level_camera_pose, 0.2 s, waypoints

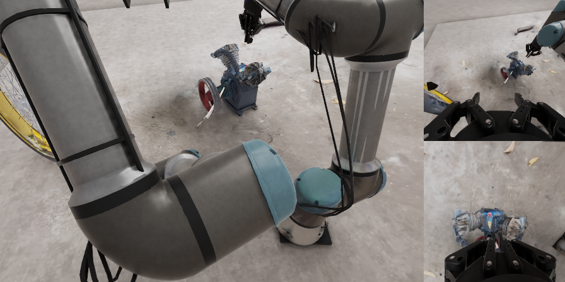R 138 408 952, -7 100 -2, 56 3 -83, 11. L -155 169 602, -1 86 51, 100 3 -3, 88. Camera 754, -2 73 68, 100 3 0
R534602488493600498556503417011 L461542400499586551600503497088

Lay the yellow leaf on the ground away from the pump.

R527617493489599494548500413011
